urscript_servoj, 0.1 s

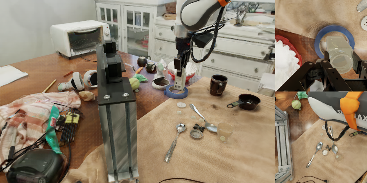R joints -16 26 -2 -105 -2 130 -14, 609 -205 120, -2 -4 -100, 4 100 -4, 42. Camera 391 552 474, 44 -74 -51, -86 -51 0
servoj([-0.2826, 0.4466, -0.0331, -1.8282, -0.0436, 2.2638, -0.2467])
rq_move(134)

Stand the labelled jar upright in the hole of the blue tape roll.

servoj([-0.2962, 0.4433, -0.0251, -1.8237, -0.0045, 2.2630, -0.2898])
rq_move(250)
